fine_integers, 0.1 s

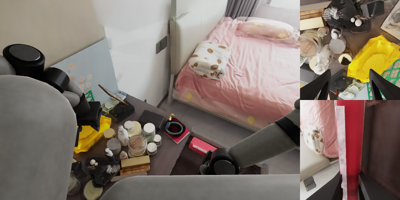R 309 -192 39, 66 -43 -62, -51 35 -79, 18. L 335 257 218, 0 1 -100, -1 100 1, 54. Base. Camera 67 60 625, 69 0 -72, -1 -100 -1
30944,-19224,3873,-11777,22033,-10675,1763,33502,25673,21797,224,-31403,-118,5410,0,0,0

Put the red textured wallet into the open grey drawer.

30199,-19350,-883,-11814,21905,-10958,0,33498,25676,21790,232,-31404,-125,5556,-15,-3,3
